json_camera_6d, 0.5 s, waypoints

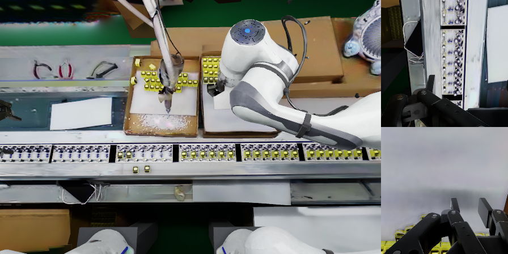R 122 -106 760, 3 26 97, -100 4 2, 31. L -484 25 582, 0 30 95, 0 -95 30, 88. Camera 762, -1 -29 -96
{"right": {"position": [0.122, -0.106, 0.760], "rotation": [0.038, 0.966, -0.257, -0.999, 0.043, 0.015], "gripper": 0.031}, "left": {"position": [-0.484, 0.025, 0.582], "rotation": [-1.000, 0.005, 0.002, -0.004, -0.955, 0.297], "gripper": 0.088}}

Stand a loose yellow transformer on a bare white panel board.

{"right": {"position": [0.171, -0.185, 0.801], "rotation": [0.069, 0.953, -0.295, -0.998, 0.066, -0.021], "gripper": 0.031}, "left": {"position": [-0.483, 0.025, 0.582], "rotation": [-1.000, 0.004, 0.003, -0.003, -0.955, 0.297], "gripper": 0.088}}
